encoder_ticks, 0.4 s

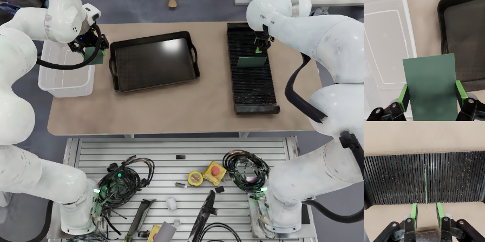R joints 10 -2 -3 -119 2 118 98, 540 -327 169, 0 2 -100, -100 -1 0, 35. L joints -14 -4 7 -125 1 123 -12, 529 346 147, 4 0 -100, 10 -99 1, 80. Camera -167 -26 1038, 40 1 -92, -1 -100 -2
2167,2030,2019,699,2066,3391,3162,35,1890,2001,2128,630,2063,3453,1908,80

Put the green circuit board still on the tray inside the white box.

2167,2030,2019,699,2066,3391,3162,35,1917,1994,2157,619,2073,3472,1967,68
